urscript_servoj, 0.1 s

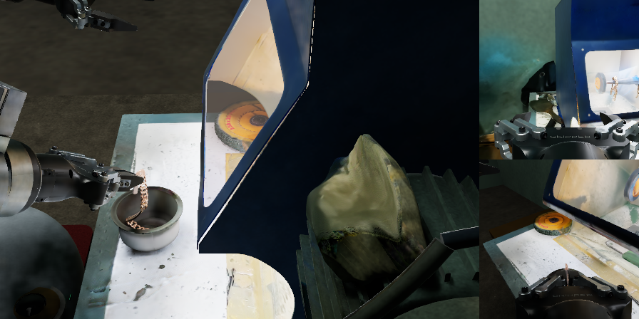R joints -77 41 -7 122 22 -17 -2, 303 -15 101, 51 67 -54, 79 -62 -1, 5. L joints 123 -80 -35 -134 -8 -7 3, 305 212 220, 96 -13 -24, -14 -99 -1, 103. Camera 413 -590 546, 2 81 -59, 100 -3 0
servoj([-1.3510, 0.7090, -0.1167, 2.1309, 0.3867, -0.3029, -0.0373]) # right
rq_move(242) # right
servoj([2.1468, -1.3882, -0.6098, -2.3340, -0.1466, -0.1227, 0.0590]) # left
rq_move(0) # left

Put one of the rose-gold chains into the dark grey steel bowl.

servoj([-1.3113, 0.7447, -0.1438, 2.1077, 0.3690, -0.3782, -0.0377]) # right
rq_move(255) # right
